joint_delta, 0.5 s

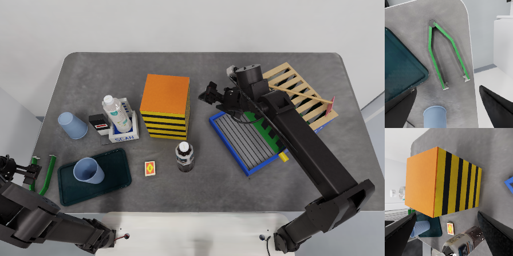R joints 27 97 96 -44 -23 43, 391 -40 266, 38 65 -66, 2 -72 -69, 83. L joints 57 93 77 -60 6 -110, 201 577 134, 17 12 -98, 21 96 16, 87. Camera 2 8 893, 43 1 -90, 2 -100 0

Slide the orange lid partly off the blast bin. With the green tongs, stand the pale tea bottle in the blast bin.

R522608606490489643505 L520532465522516394502
